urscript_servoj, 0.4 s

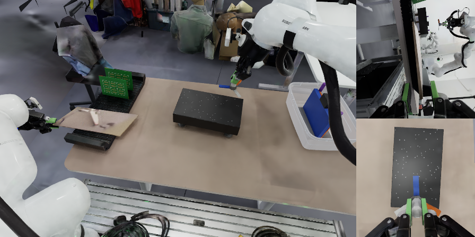R joints 17 12 9 -92 17 112 -67, 572 -61 260, 0 34 -94, 100 -1 0, 19. L joints 47 57 15 -78 -57 51 65, 421 683 29, 12 -99 0, 0 0 100, 36. Camera -113 37 798, 64 11 -76, 17 -99 0
servoj([0.3008, 0.2013, 0.1643, -1.5980, 0.2925, 1.9549, -1.1671]) # right
rq_move(201) # right
servoj([0.8175, 0.9996, 0.2591, -1.3632, -0.9993, 0.8922, 1.1316]) # left
rq_move(151) # left

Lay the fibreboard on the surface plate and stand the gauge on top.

rq_move(255) # right
servoj([0.7936, 0.9603, 0.2634, -1.4369, -0.9988, 0.9232, 1.1517]) # left
rq_move(255) # left
